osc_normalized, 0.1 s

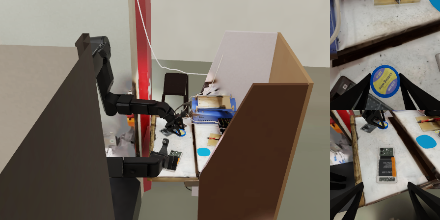R 409 -190 89, 16 75 -64, 98 -21 -1, 90. L 464 119 36, 62 -16 -76, -26 -97 0, 55. Camera 533 -1490 1285, -8 82 -56, 100 10 0

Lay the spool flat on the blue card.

[0.000, 0.000, 0.000, 0.000, 0.000, 0.000, -0.81, 0.058, -0.081, 0.070, -0.005, 0.006, -0.025, 0.09]
